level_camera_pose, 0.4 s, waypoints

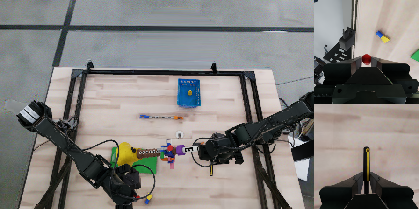R 239 972 167, -26 92 -29, -97 -25 6, 12. L -85 908 30, 50 81 -31, -14 43 89, 16. Camera 1045, 0 91 42, 100 0 0
R560743292474592471403475506012 L479727258550581469486543589016

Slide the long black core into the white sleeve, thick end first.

R559740292469592476405468500000 L481721260549580465481549585000
